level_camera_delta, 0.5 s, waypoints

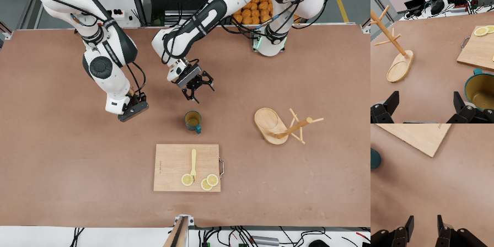R -249 850 372, 6 100 3, -87 6 -49, 42. L 75 874 445, 62 59 -53, -78 37 -51, 89. Camera 1050, -3 94 34, 100 3 0

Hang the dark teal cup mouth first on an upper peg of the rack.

R502502498500500500499 L437542510469505499500
